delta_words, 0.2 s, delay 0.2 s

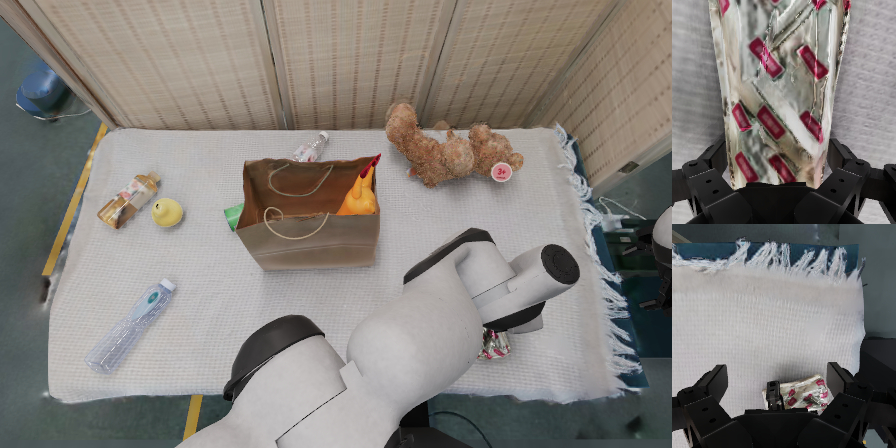R 532 627 163, 0 100 0, 0 0 -100, 85. L 336 880 165, -6 100 -1, -98 -6 -17, 85. Camera 892, 0 92 39, 100 0 0

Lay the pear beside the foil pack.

R right 0 close 1 L left 27 up 86 near 3 ccw 4
